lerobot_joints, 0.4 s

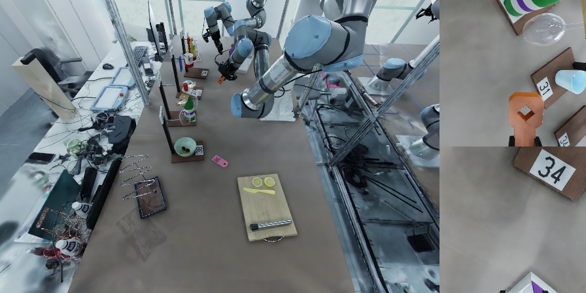R joints 60 -74 112 -120 135 3, 439 -445 203, -29 -2 -96, 40 -91 -10, 39. L joints -26 -155 -101 93 94 47, 401 16 274, 33 -40 -85, 74 -44 50, 22. Camera 403 1107 996, 1 -59 -80, -100 -4 2
{"right_j1.pos": 59.5, "right_j2.pos": -74.4, "right_j3.pos": 112.4, "right_j4.pos": -120.4, "right_j5.pos": 135.0, "right_j6.pos": 3.2, "right_grip.pos": 44, "left_j1.pos": -26.3, "left_j2.pos": -154.8, "left_j3.pos": -100.6, "left_j4.pos": 93.4, "left_j5.pos": 94.1, "left_j6.pos": 47.0, "left_grip.pos": 25}

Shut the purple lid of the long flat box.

{"right_j1.pos": 71.7, "right_j2.pos": -79.1, "right_j3.pos": 105.1, "right_j4.pos": -143.1, "right_j5.pos": 139.9, "right_j6.pos": -5.0, "right_grip.pos": 44, "left_j1.pos": -26.3, "left_j2.pos": -154.8, "left_j3.pos": -100.6, "left_j4.pos": 93.4, "left_j5.pos": 94.1, "left_j6.pos": 47.0, "left_grip.pos": 0}
